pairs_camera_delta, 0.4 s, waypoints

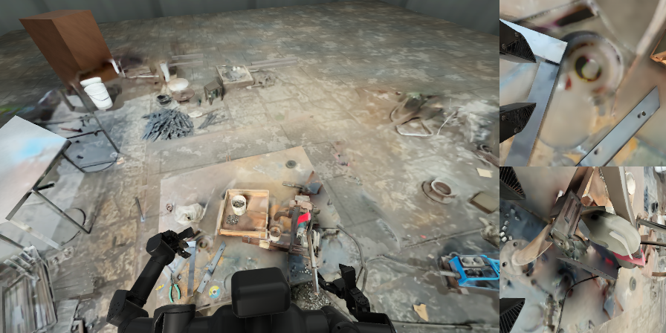R 364 469 1005, -20 -18 96, 96 -22 16, 108. L -360 492 1250, 26 56 79, 41 67 -62, 51. Camera 1299, -3 -68 -73

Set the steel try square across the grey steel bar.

L: position x=-44 y=-26 z=+35 rotation rx=-1.4 ry=+6.8 rz=+13.1 grip=+1
